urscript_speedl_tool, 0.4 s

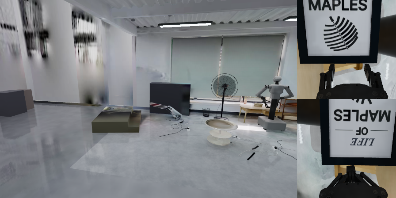R 3549 1181 4266, -37 85 -38, 15 46 87, 0. L 3326 1178 4314, 21 84 -50, -19 -46 -86, 63. Camera 1261, 0 22 98, 100 0 0

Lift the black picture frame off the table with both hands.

speedl(in_tool([-0.010, -0.045, 0.030, 0.16, 0.00, 0.05]), a=5) # right
rq_move(255) # right
speedl(in_tool([-0.008, 0.044, 0.031, -0.15, 0.02, -0.04]), a=5) # left
rq_move(35) # left
